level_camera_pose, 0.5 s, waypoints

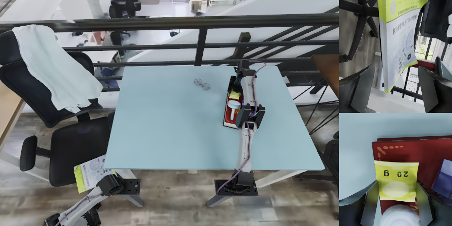R 416 895 736, 17 90 40, 95 -4 -31, 56. L -513 1253 185, -57 31 76, -16 -95 27, 70. Camera 974, -1 84 55, 100 1 0
R604724434517590540595496469056 L372813296443531576484405527070

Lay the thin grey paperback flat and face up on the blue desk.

R605724437514588546596500471016 L373817299442528577482404522070
